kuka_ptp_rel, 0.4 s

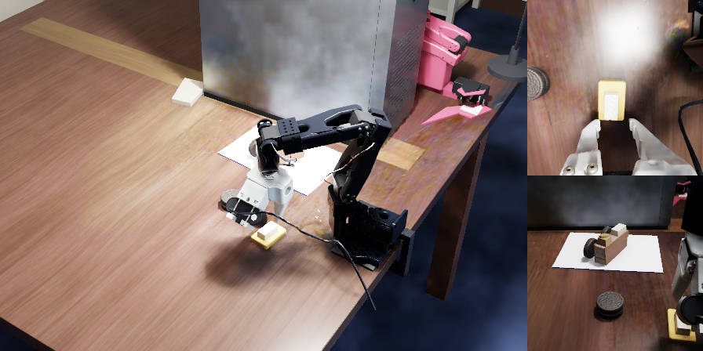R joints -44 -23 32 82 -42, 120 87 63, 0 -10 -100, -100 8 -1, 27. Camera -382 822 833, 45 -65 -62, -82 -57 0

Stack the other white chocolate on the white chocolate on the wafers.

PTP_REL {A1 1.13, A2 2.45, A3 5.97, A4 -8.74, A5 0.42}
GRIP(29.3)
